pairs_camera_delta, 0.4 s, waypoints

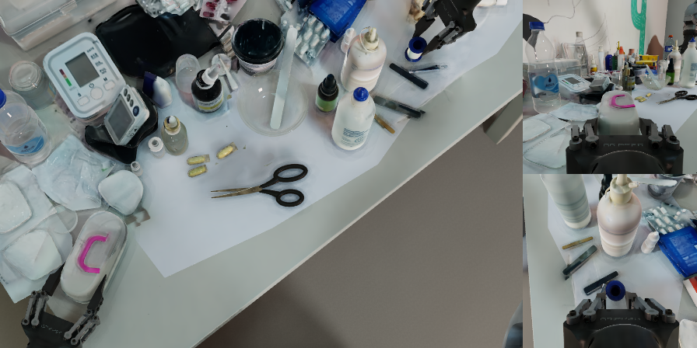R 265 -216 1330, -33 43 84, -43 -86 27, 28. L -269 150 1213, 36 -82 44, 93 35 -10, 62. Camera 1262, 0 -29 -96

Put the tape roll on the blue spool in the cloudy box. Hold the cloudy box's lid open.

R: position x=+6 y=-9 z=-10 rotation rx=+0.2 ry=-0.1 rz=+0.4 grip=-28 | L: position x=+0 y=+0 z=+1 rotation rx=-0.5 ry=+0.1 rz=-0.3 grip=-41
